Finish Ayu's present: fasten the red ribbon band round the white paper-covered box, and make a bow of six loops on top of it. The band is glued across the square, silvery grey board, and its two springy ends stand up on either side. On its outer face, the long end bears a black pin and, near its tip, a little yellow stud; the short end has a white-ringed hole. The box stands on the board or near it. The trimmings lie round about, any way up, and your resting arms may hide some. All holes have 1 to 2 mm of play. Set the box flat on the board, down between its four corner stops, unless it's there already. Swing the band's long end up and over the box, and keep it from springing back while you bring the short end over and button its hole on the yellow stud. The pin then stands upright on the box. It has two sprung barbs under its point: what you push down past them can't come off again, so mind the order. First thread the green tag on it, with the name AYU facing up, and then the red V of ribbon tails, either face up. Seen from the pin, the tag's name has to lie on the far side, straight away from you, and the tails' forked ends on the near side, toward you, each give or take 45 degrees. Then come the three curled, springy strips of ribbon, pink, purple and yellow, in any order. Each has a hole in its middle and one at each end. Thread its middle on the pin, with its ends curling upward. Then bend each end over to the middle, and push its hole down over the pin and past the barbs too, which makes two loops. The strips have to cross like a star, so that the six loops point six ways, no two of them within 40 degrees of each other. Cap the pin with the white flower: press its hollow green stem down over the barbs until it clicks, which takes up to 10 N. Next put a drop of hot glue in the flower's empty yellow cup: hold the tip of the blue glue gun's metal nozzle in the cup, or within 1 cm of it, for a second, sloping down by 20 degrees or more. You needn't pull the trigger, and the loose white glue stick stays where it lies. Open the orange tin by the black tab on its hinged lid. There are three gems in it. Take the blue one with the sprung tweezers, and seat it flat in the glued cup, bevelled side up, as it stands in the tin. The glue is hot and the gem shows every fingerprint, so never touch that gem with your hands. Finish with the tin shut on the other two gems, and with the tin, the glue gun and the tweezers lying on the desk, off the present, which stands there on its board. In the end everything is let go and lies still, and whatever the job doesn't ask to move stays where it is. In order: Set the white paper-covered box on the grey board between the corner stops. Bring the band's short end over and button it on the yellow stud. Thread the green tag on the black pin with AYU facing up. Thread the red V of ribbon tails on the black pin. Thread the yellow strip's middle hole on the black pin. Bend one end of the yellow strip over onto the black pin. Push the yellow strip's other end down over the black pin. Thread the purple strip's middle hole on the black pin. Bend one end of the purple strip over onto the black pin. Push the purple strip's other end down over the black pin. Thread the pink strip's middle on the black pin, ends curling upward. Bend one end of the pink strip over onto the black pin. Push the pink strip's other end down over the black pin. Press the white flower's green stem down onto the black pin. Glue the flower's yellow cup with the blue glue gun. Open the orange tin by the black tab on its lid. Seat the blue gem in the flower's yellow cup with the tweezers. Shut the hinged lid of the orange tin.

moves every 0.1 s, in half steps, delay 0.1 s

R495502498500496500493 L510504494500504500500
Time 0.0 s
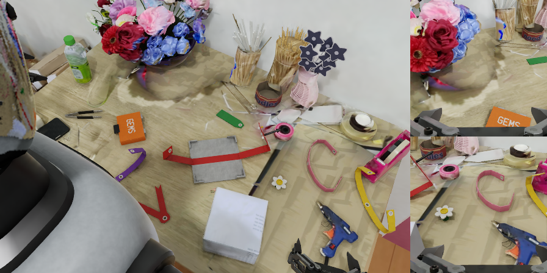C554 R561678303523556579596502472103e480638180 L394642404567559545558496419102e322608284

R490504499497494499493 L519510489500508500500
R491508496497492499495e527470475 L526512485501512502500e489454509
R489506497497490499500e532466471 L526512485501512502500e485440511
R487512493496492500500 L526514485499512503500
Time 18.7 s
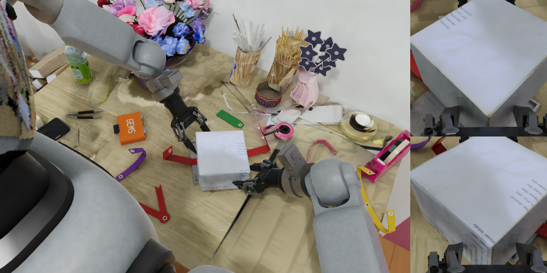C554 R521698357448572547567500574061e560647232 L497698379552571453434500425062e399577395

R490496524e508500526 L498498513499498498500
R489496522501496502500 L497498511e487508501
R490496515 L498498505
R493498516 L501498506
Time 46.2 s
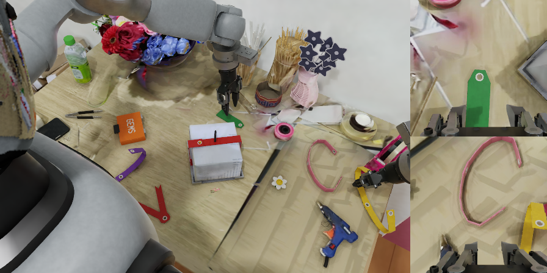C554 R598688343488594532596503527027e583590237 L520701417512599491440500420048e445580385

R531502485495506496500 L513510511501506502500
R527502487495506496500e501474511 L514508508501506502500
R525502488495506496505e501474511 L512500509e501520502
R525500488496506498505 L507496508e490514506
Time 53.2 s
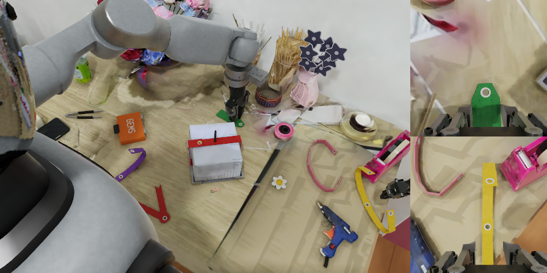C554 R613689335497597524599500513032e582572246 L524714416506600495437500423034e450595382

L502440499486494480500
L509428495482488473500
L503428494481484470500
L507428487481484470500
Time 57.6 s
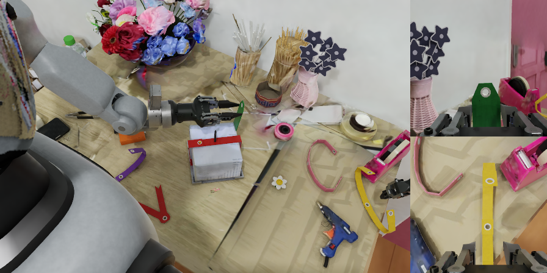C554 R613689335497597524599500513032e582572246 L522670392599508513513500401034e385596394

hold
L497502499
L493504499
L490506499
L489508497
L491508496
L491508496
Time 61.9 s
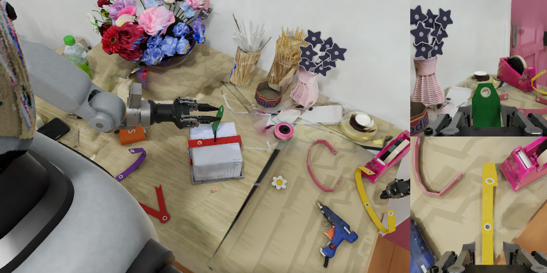C554 R613689335497597524599500513032e582572246 L508673391597520513513501401034e372590390

L488506495497502511500
L489508493497502511500
L492506493498500508500
L492506493498500508500
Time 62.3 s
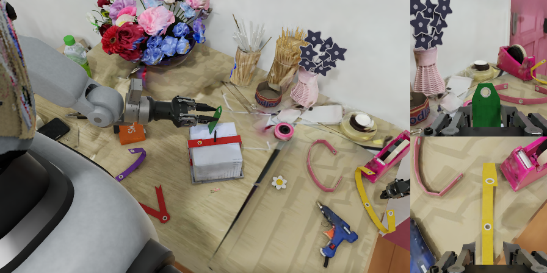C554 R613689335497597524599500513032e582572246 L506673391596526513513501401034e370588389

L490508494499500510500
L488508495499500510500
L487510493497500511500e500478500
L490510494498500508500e504480500
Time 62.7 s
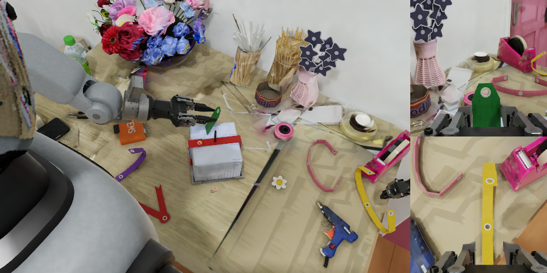C554 R613689335497597524599500513032e582572246 L505674391594532513514501401034e368585389

L491510492499502510500
L489512493498502513500
L487512493496500514500
L487514493496500514500
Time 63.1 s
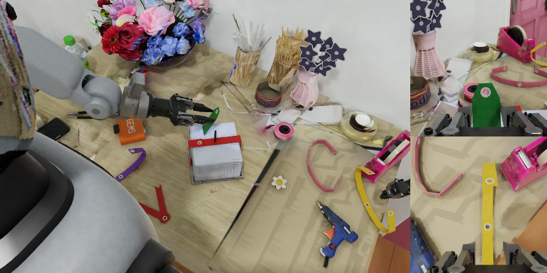C554 R613689335497597524599500513032e582572246 L504675390591539512513501401034e368581388

L489512493497500511500
L489514493497500511500
L487516493497500515500
L487518493498500517500
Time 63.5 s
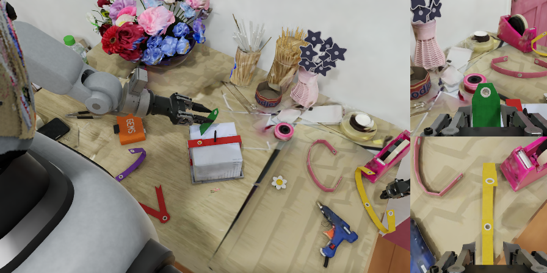C554 R613689335497597524599500513032e582572246 L503675390588545512513501401034e368579388

L486516492497502515500
L489514493497502511500
L490514494498500513500
L489516493497500515500
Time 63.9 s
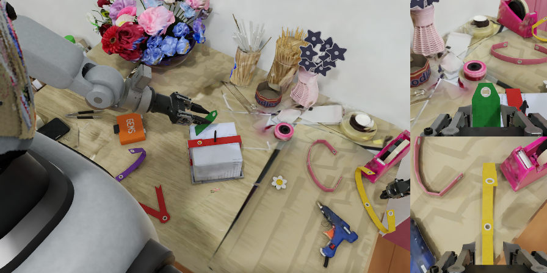C554 R613689335497597524599500513032e582572246 L501677390583554512513501401034e369576388

L489514493497500515500
L489512493497500515500
L492510493497502511500
L495506496499502510500
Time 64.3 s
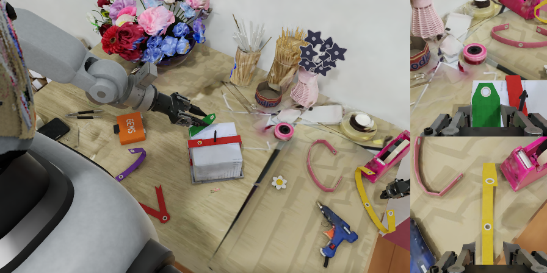C554 R613689335497597524599500513032e582572246 L499679389578562510513500401034e371573388

L493510499499500514500
L495508498499500514500
L496506498498500513500
L497504499499500510500
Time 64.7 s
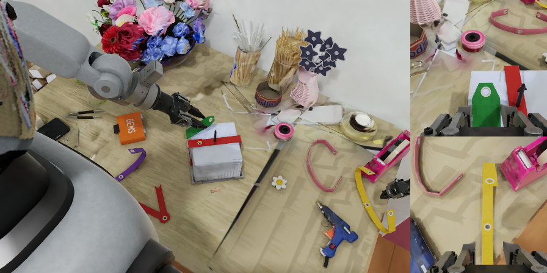C554 R613689335497597524599500513032e582572246 L498681389572569510513500401034e373571389

L497504499499500510500
L496508500498500513500
L496508500499502514500
L496506500499500514500
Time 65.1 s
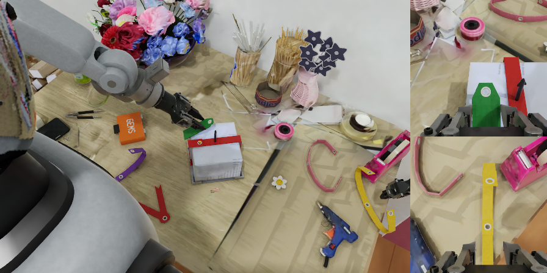C554 R613689335497597524599500513032e582572246 L497683389565576508513500401034e377568389

L496504500499500510500
L497504502499500510500
L494508501499500514500
L498506501499502514500
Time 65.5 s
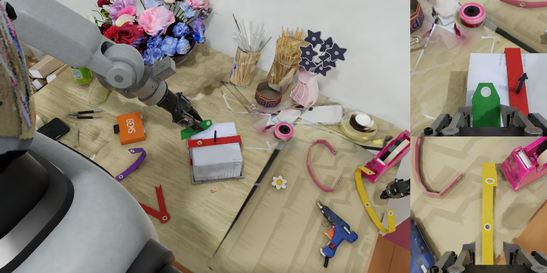C554 R613689335497597524599500513032e582572246 L496684388558581507513500401034e381566390

L498508501499500514500e524492505
L497506502500500509500
L496508498499500510500
L492512498497500515500
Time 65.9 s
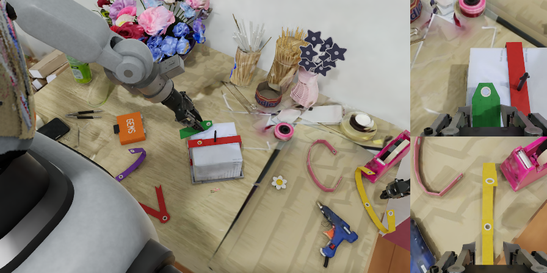C554 R613689335497597524599500513032e582572246 L495685388551586507513500401034e387563390

L498508501498502517500
L498508504498500517500e555464496
L499504503500500512500e549462493
L496506505501500513500
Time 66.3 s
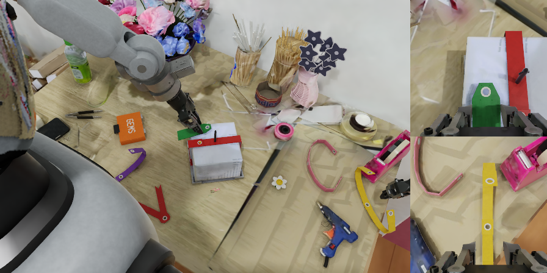C554 R613689335497597524599500513032e582572246 L495686388541591505513500401034e395559390

L492512502498500517500
L495510503498500517500
L498508504498500517500e573458482
L498508501498500513500e571452476
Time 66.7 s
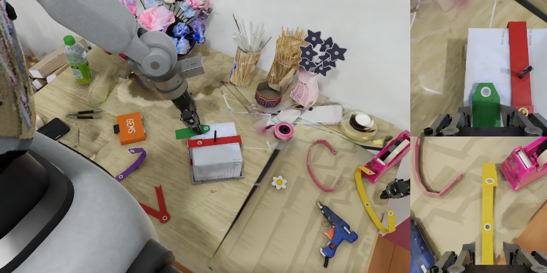C554 R613689335497597524599500513032e582572246 L494689387530596503513499401034e404555389

L497502511
L492504507
hold
hold
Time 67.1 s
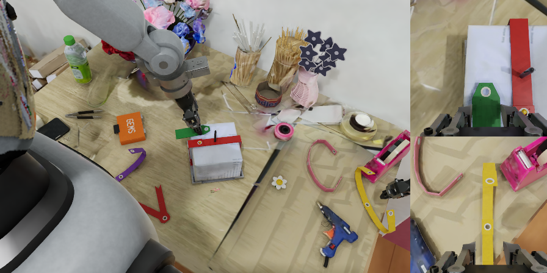C554 R613689335497597524599500513032e582572246 L494689388527596504513500401034e411549386

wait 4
L499486510500504504500
L497470520499506510500
L496474534502514508500e534460474
L494488533502524503500e537462472
L486498528502520503500
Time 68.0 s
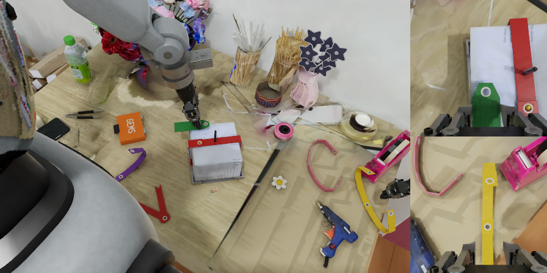C554 R613689335497597524599500513032e582572246 L492685392522597500501499400034e415545383

L486500528502518503500
L487502526502524503500e524486486
L488504527503522501500e528486484
L485502529504522502500
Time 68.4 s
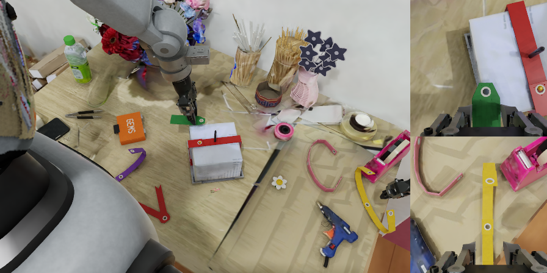C554 R613689335497597524599500513032e582572246 L490685396521598497485500401034e419542381

L482504529502524503500
L488502527501524502500
L485506527501522502500
L485506527502524503500
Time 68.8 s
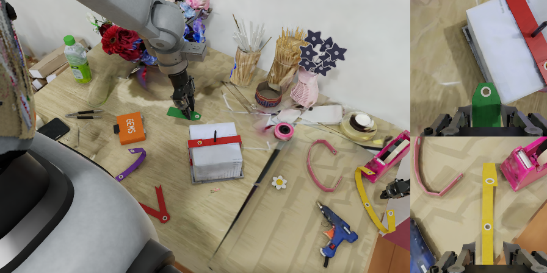C554 R613689335497597524599500513032e582572246 L487685401519598495470501405034e420542381

L486506524502524503500
L487506526501524502500e492518514
L484508528501524502500e488522516
L490506524501522502500
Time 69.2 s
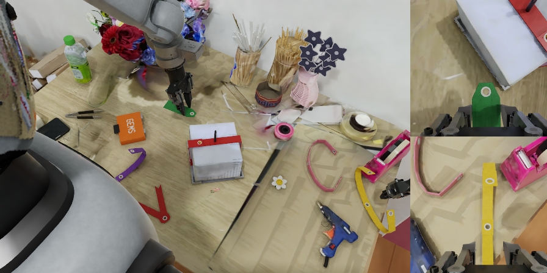C554 R613689335497597524599500513032e582572246 L483687406515599492451500413034e421544382

L492508523501524502500
L488514523501524502500
L486514524501522502500
L489516520501522502500e494524515
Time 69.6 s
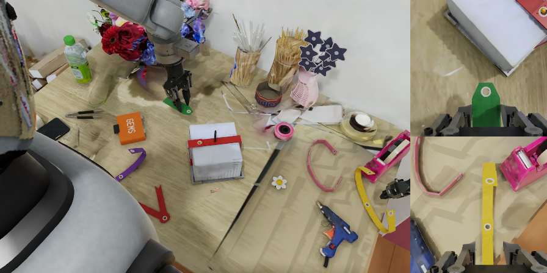C554 R613689335497597524599500513032e582572246 L481689410512599490436500423034e421547384

L489520522501522502500e491528517
L492522518499520498500
L496514514499514498500
L492516514500514500500
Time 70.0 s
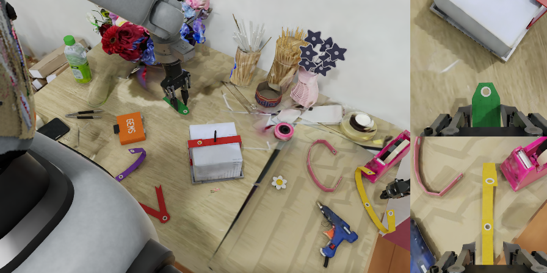C554 R613689335497597524599500513032e582572246 L479692413511599488426500432034e421551386

L491522517500520500500
L489526518501520502500
L493520516503514501500
L493518513500516500500e499522510
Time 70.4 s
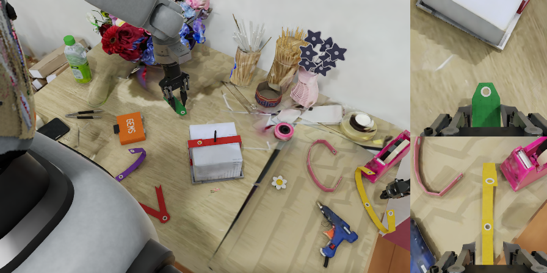C554 R613689335497597524599500513032e582572246 L477696416509599487418500443034e422555387

L490522515500520500500e497528511
L492524518500520500500
L496518514500516500500
L496518514502516499500
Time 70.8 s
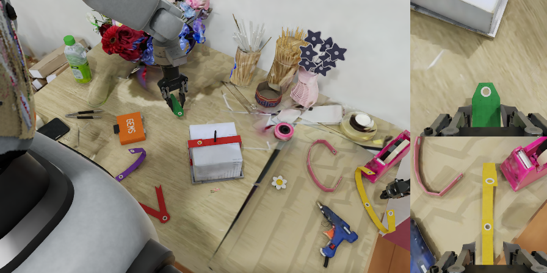C554 R613689335497597524599500513032e582572246 L475700418507599486411500454034e423559389

L493522516502520499500
L490526515500520500500
L493520516500516500500
L494518515500514500500
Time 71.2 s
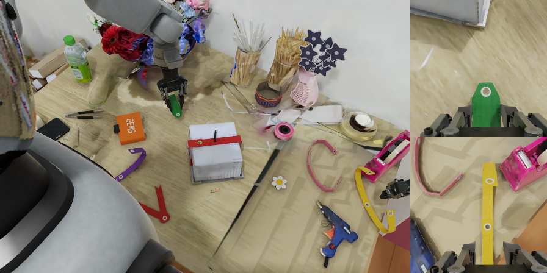C554 R613689335497597524599500513032e582572246 L473704421505599485406500467034e424563390

L495520512500512500500e496524509
L494520510500512500500e493526508
L498516508500510500500
L500514509502510499500
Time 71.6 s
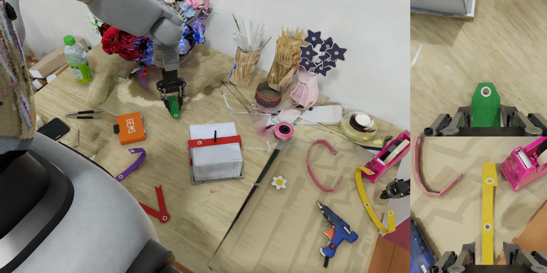C554 R613689335497597524599500513032e582572246 L471708423503599484403499477034e424567391

L503514505
L501516502
L500514500
L500514500e490518506
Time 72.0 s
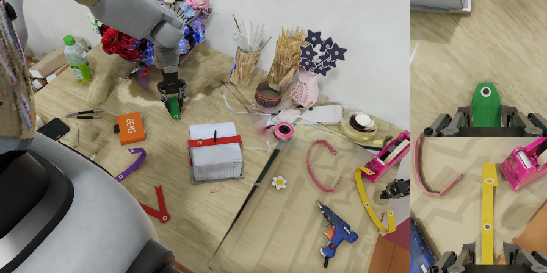C554 R613689335497597524599500513032e582572246 L472710424503599485402500480034e424570391

L501512502e488518507
L503512501
L503508501
L501508502
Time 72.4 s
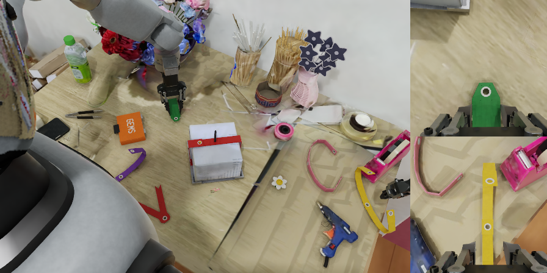C554 R613689335497597524599500513032e582572246 L472712424503599485402500480034e423572392

L501510502
L503510501
L503508501
L503504501500500500514
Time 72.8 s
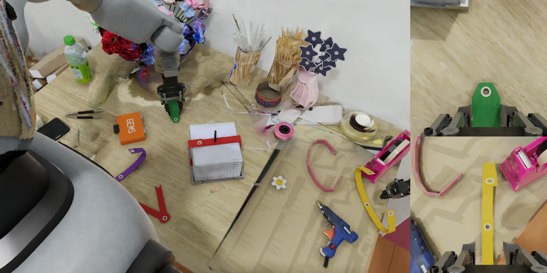C554 R613689335497597524599500513032e582572246 L471714424503599485402500480034e424573392

L503502501500500500509
L504500500500500500506
L503502498
hold
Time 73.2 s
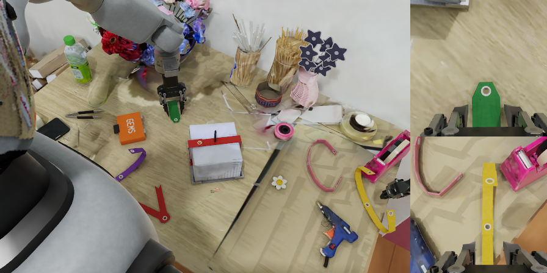C554 R613689335497597524599500513032e582572246 L472714424503599485402500480043e424573392

hold
L501498502515500503500
L500498504528500505500
L500496488530502508500e506462490
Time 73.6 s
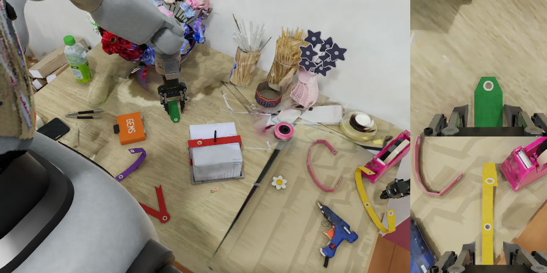C554 R613689335497597524599500513032e582572246 L473713426502600496402501479043e425570391

L493500488531500510500e508472491
L500500484531502506500
L499502487532502507500
L491504489531502510500
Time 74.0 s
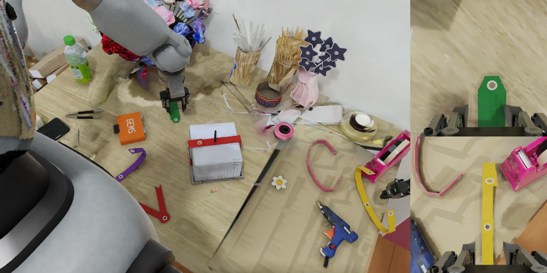C554 R613689335497597524599500513032e582572246 L472713426496598521402501478043e429565389

L494504490530502508500e524506493
L493502492532502507500e521516497
L497506486530500508500
L499506487526502509500
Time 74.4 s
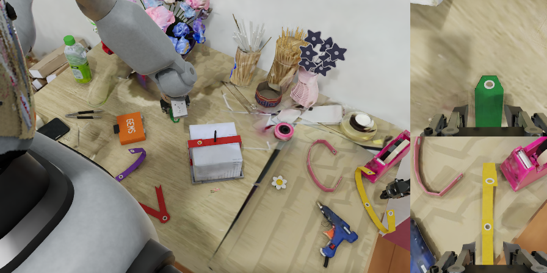C554 R613689335497597524599500513032e582572246 L472713426491589544402501479043e435567387

L500506491525502507500
L495508496514500504500e508524502
L495512491e488520511
L494506497
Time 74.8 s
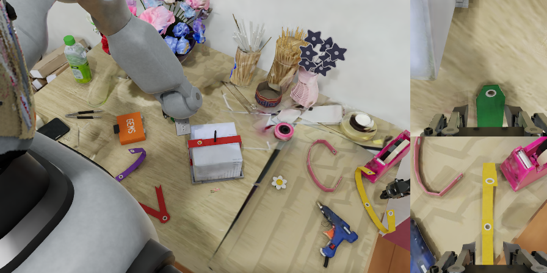C554 R613689335497597524599500513032e582572246 L472714425489584554402500480043e440570386

L494506497
L494506497498500501488
L495506496498500501488
L496506498498500501491
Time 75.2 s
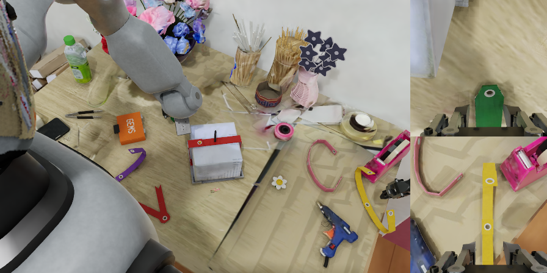C554 R613689335497597524599500513032e582572246 L472714426488584554402500479034e439571386

L500506496
L500506496
L500506496
L500506496
L499506494
L497506495
L497506495
L499506494
L499506494
L497506495
L497506495
L499506494
L501492497495502498500
L500476500489502497500
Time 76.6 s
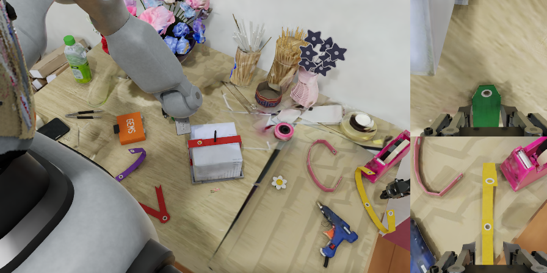C554 R613689335497597524599500513032e582572246 L472713425489585552402500480033e437570387

L505470502480492493500
L511470503473484490500
L518472508473482488500e439492518
L519472510473480488500e441500517
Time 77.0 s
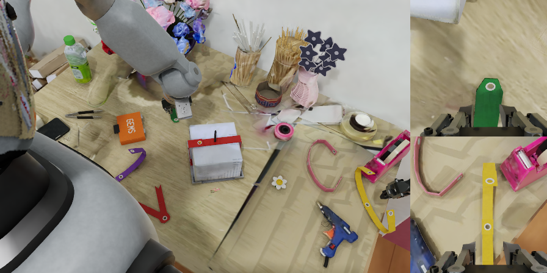C554 R613689335497597524599500513032e582572246 L473709424490592538404501473031e431566388

L520476507472480486500
L521476509472480486500
L519474510473478488500
L522476511473478488500
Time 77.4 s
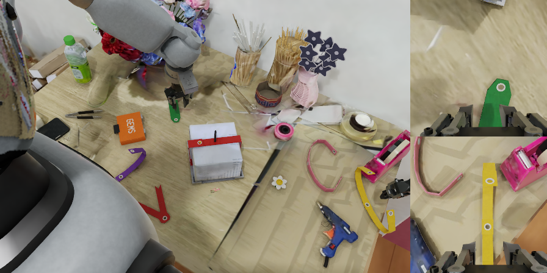C554 R613689335497597524599500513032e582572246 L477704424495599515409501459031e421567391

L521482509473480485500
L520482511474478483500
L518484508476476482500
L519486510479474480500
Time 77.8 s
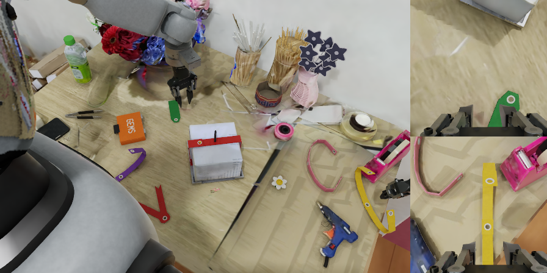C554 R613689335497597524599500513032e582572246 L482700424507599493417502444031e414571394

L520488507479474480500
L519488505480476481500
L521488504480476481500
L521488504479476480500
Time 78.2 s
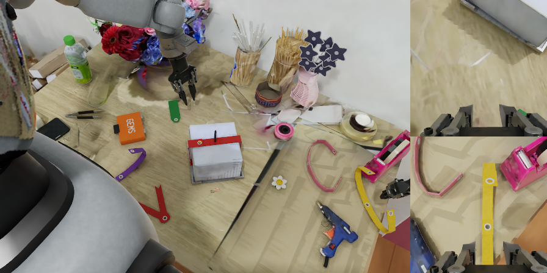C554 R613689335497597524599500513032e582572246 L486698425522596482428503431031e409576395

L519490505479476480500
L519492505479474480500
L521494504481474479500
L520494503483474478500
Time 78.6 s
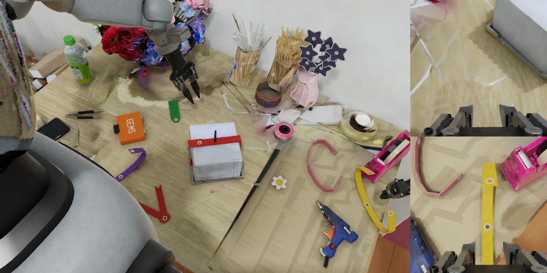C554 R613689335497597524599500513032e582572246 L491696425540588473442502419031e402582396

L522494502487474477500
L522496499492474477500
L524498493491474475500
L523498492489472476500
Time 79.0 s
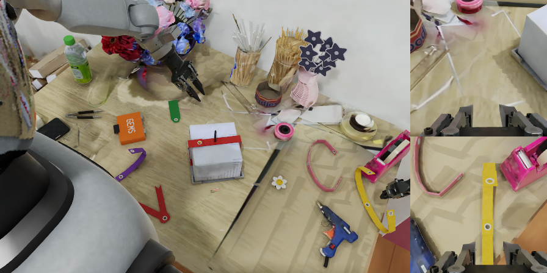C554 R613689335497597524599500513032e582572246 L497694426562575477462503408031e393587395

L523500492489472476500e468510495
L525498491491474475500e476506495
L510504490495486487500
L507506492494488490500
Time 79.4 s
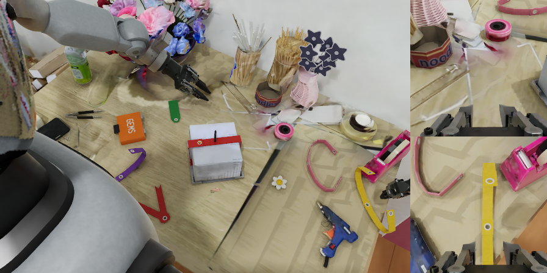C554 R613689335497597524599500513032e582572246 L501694426576563486479502402031e386590394

L516500496493482483500
L512504493492484486500
L513504490498486488500e503496501
L517498497501484486500e508490502
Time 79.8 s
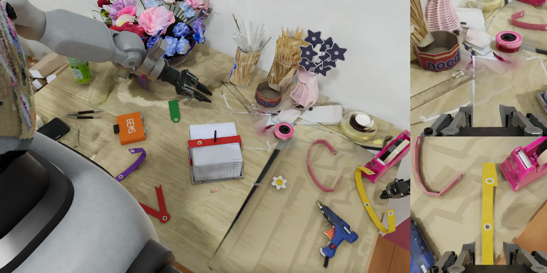C554 R613689335497597524599500513032e582572246 L504694426583555493491501400031e384593394

L510506490499488489500
L508506491499490489500
L508504493499490489500
L509504495500490491500e514494504
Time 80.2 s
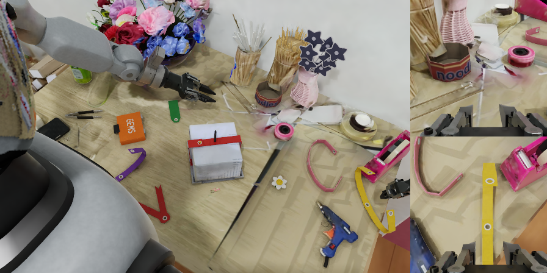C554 R613689335497597524599500513032e582572246 L507694426588548501500502400031e385593394

L510502497500490491500e522488506
L508504493501492493500
L504504495501490493500
L505506493499492494500
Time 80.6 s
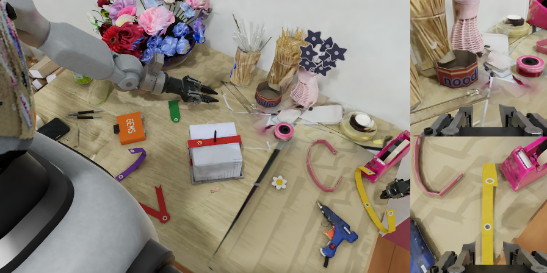C554 R613689335497597524599500513032e582572246 L509694426591541509509502400031e387593394

L506504494498492492500e517500502
L508500498500492491500e521500504
L508506493501492493500
L507506496500490491500
